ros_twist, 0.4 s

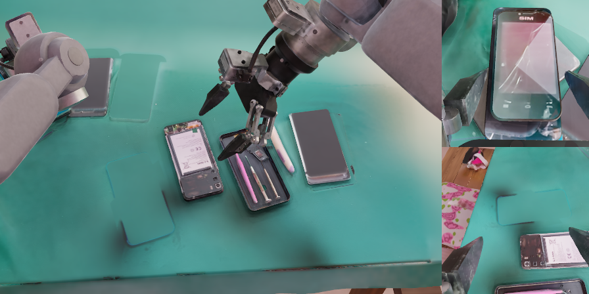R 604 34 167, -19 65 -74, 96 28 0, 88. L 815 357 65, 57 37 -73, 54 -84 0, 79. Camera 103 45 853, 57 -3 -82, -5 -100 0

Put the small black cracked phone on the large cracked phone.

right_twist: {linear: {x: 0.000, y: 0.000, z: 0.000}, angular: {x: 0.00, y: 0.00, z: 0.00}}
right_gripper: {position: 0.088}
left_twist: {linear: {x: -0.003, y: -0.005, z: 0.054}, angular: {x: 0.00, y: 0.00, z: 0.00}}
left_gripper: {position: 0.079}
